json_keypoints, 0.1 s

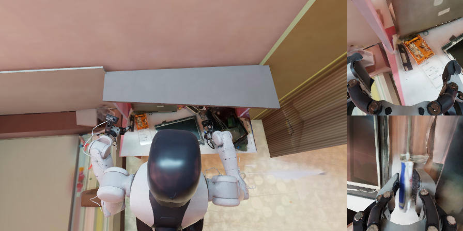R 365 -251 16, 30 27 -92, 37 -92 -14, 21. L 362 343 240, 81 -22 -55, -27 -96 -2, 120. Camera 50 -12 1342, 33 2 -95, 5 -100 0
{"right": {"points": [329.3, -283.1, 126.1, 357.5, -232.2, 19.1, 373.0, -270.3, 13.2]}, "left": {"points": [265.3, 369.2, 305.7, 342.7, 275.5, 238.3, 381.2, 410.3, 241.0]}}

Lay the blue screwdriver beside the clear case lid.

{"right": {"points": [328.4, -281.9, 136.7, 360.3, -240.9, 28.1, 367.8, -259.2, 25.2]}}
